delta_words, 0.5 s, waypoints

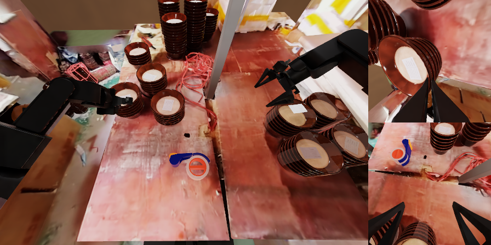R 311 370 340, -60 79 -9, -14 0 99, 99. L -300 453 347, 1 91 41, 0 41 -91, 5. Base. Camera 599, 0 87 50, 100 0 0

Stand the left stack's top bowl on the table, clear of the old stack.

R left 1 away 1 tipaway 0 L right 3 up 12 near 2 tipaway 0 close 5 B500500500
